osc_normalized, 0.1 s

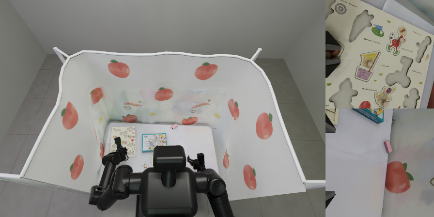R 251 -229 146, 80 12 -59, 14 -99 -1, 86. L 340 368 26, 45 16 -88, 31 -95 -1, 15. Camera -112 40 1499, 51 -2 -86, -1 -100 1

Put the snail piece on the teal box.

[0.000, 0.000, 0.000, 0.000, 0.000, 0.000, -0.61, 0.002, 0.000, 0.002, -0.002, -0.013, 0.001, 0.93]
